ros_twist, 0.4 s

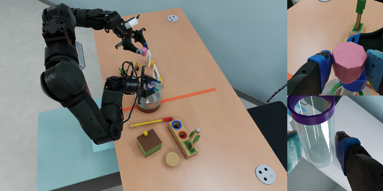R 326 -61 224, 95 -3 -31, 28 53 80, 26. L 293 57 334, 48 -83 -26, -87 -50 0, 26. Camera 122 -561 922, 15 55 -82, 96 -27 0

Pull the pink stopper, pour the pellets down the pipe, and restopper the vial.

right_twist: {linear: {x: -0.009, y: 0.014, z: 0.019}, angular: {x: -0.52, y: -0.30, z: -0.01}}
right_gripper: {position: 0.000}
left_twist: {linear: {x: 0.000, y: 0.000, z: 0.000}, angular: {x: 0.00, y: 0.00, z: 0.00}}
left_gripper: {position: 0.000}
